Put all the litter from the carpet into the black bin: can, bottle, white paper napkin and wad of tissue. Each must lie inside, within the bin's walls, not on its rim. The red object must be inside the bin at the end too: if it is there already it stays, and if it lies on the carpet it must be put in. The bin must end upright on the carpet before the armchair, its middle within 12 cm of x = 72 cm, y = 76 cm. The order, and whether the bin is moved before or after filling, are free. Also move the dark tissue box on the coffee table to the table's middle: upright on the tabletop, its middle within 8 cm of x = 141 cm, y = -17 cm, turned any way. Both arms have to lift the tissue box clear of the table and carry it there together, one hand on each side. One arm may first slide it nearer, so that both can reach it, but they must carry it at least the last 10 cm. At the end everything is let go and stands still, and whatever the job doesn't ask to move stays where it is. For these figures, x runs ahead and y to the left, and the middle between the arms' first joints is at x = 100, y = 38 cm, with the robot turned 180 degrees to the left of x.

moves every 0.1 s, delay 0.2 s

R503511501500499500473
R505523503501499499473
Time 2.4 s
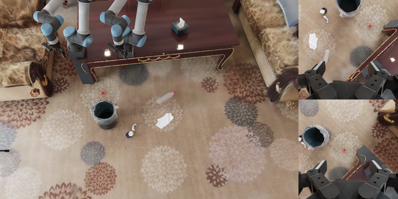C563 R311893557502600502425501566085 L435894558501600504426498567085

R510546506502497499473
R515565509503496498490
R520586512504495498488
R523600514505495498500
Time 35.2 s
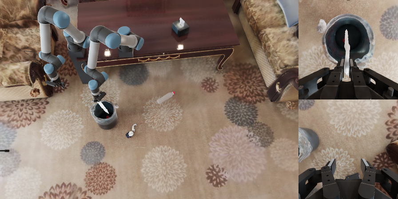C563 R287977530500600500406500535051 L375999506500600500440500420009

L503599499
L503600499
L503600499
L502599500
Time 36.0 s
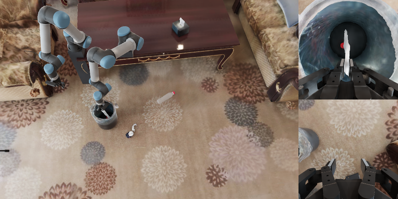C563 R287977530500600500406500535051 L376999505500600500440500420009

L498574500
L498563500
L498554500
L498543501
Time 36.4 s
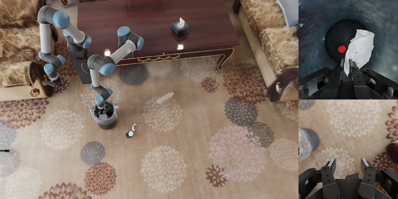C563 R287977530500600500406500535051 L376999504500600500440500420009

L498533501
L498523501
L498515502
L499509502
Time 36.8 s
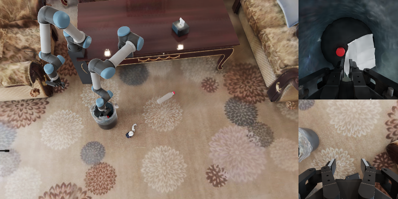C563 R287977530500600500406500535051 L375999504500600500440500420009

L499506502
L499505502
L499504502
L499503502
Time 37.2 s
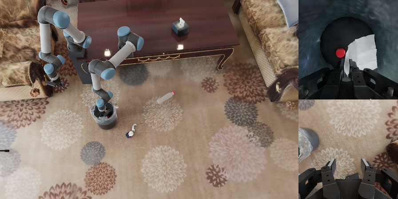C563 R287977530500600500406500535051 L375999504500600500440500420009

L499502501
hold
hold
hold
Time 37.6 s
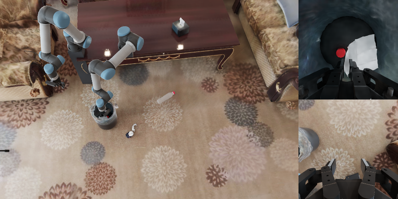C563 R287977530500600500406500535051 L375999504500600500440500420009

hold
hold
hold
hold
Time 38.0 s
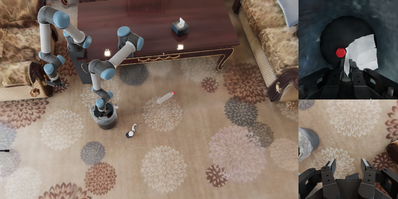C563 R287977530500600500406500535051 L375999504500600500440500420009

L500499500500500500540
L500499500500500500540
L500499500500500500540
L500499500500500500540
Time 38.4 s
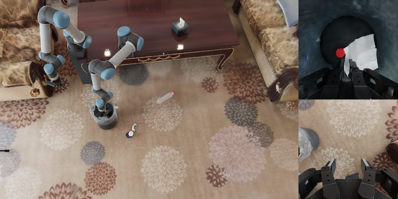C563 R287977530500600500406500535051 L375999504500600500440500420009

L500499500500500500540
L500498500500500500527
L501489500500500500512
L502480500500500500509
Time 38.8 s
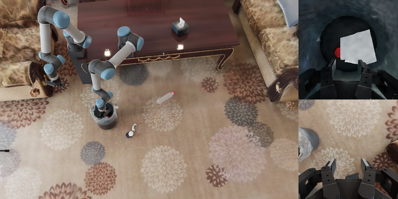C563 R287977530500600500406500535051 L375999505500600500440500420047

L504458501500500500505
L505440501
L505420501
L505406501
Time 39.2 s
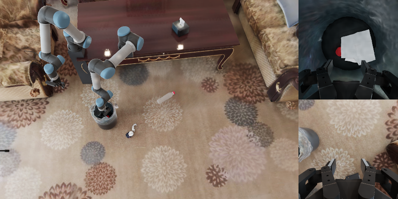C563 R287977530500600500406500535051 L375999505500600500440500420058

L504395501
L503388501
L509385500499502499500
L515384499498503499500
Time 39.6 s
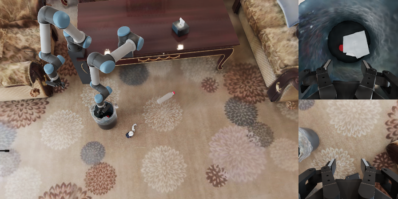C563 R287977530500600500406500535051 L376999505500600500440500420058

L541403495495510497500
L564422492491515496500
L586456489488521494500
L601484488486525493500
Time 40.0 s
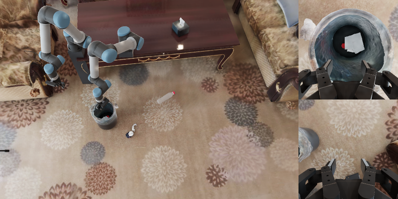C563 R287977530500600500406500535051 L380999504501600498438499422058

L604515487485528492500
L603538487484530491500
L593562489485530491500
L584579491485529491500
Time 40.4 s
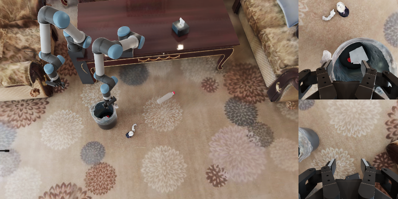C563 R287977530500600500406500535051 L401999501504599487423495436058

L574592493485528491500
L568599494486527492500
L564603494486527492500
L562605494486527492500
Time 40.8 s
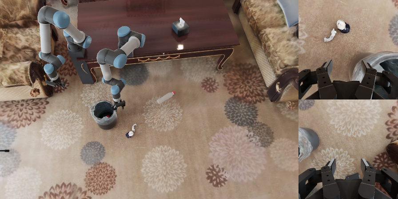C563 R287977530500600500406500535051 L422999497506596473410493458058

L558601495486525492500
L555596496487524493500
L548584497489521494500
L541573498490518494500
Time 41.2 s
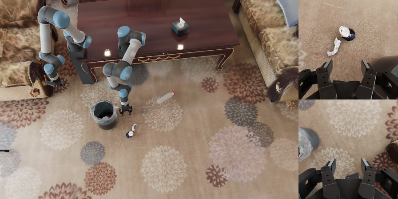C563 R287977530500600500406500535051 L436999495504592460402495480058

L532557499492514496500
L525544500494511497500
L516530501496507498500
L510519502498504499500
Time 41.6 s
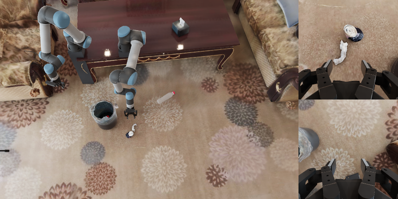C563 R287977530500600500406500535051 L446999493501588452400499496058

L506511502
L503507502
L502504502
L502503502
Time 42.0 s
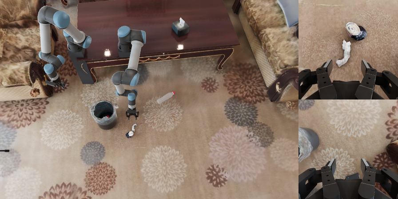C563 R287977530500600500406500535051 L449999493500587450400500500058

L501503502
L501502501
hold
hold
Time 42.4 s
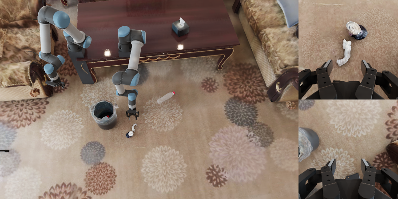C563 R287977530500600500406500535051 L450999494500587450400500500058

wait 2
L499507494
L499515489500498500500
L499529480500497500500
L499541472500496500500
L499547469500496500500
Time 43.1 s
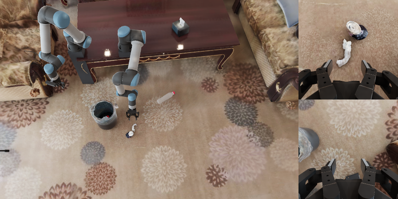C563 R287977530500600500406500535051 L450999493500586450400500500058

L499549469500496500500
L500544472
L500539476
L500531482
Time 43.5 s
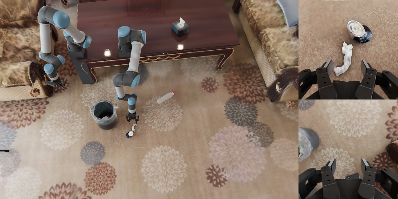C563 R287977530500600500406500535051 L450999486501586450400500497058

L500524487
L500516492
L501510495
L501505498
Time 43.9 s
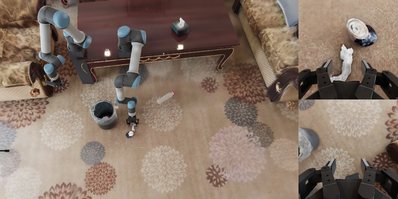C563 R287977530500600500406500535051 L449999481502586450400500496058

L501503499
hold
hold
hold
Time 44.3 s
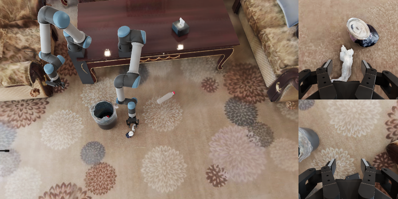C563 R287977530500600500406500535051 L449999480502586450400500495058

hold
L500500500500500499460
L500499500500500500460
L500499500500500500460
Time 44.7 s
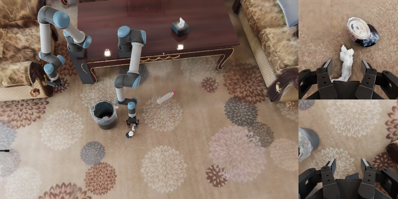C563 R287977530500600500406500535051 L450999480502586450400500495058

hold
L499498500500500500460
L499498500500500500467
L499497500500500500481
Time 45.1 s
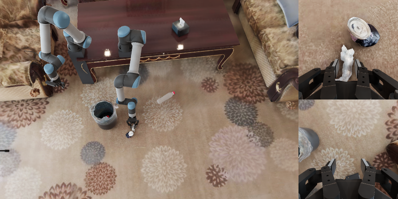C563 R287977530500600500406500535051 L450999480502586450400500495026

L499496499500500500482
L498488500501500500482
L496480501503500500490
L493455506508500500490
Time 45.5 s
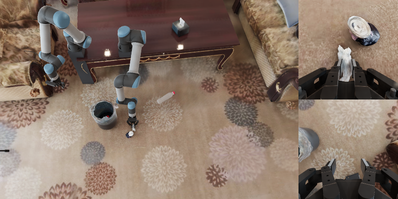C563 R287977530500600500406500535051 L450999481502587450400500495018

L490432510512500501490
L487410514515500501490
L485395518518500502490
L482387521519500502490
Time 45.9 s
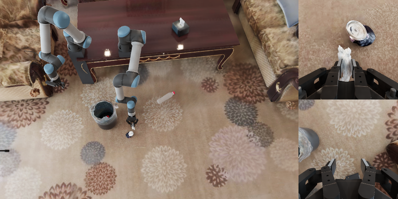C563 R287977530500600500406500535051 L449999482502589455400500495018

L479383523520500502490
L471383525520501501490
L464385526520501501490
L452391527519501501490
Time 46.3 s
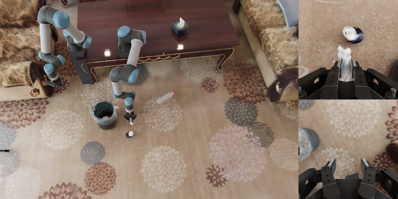C563 R287977530500600500406500535051 L445999486501595470400500495018

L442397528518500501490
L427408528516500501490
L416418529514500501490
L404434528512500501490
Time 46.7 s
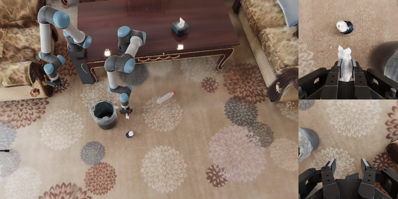C563 R287977530500600500406500535051 L434999493501599486400500496018

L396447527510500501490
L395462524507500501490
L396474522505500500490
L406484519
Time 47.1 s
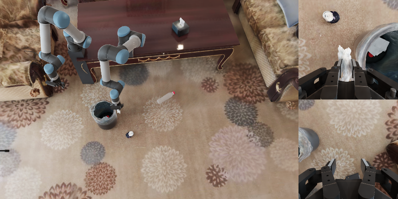C563 R287977530500600500406500535051 L413999500500600496400500495018

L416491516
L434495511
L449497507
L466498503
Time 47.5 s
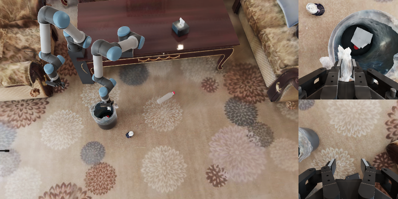C563 R287977530500600500406500535051 L390999505501600500400501495018

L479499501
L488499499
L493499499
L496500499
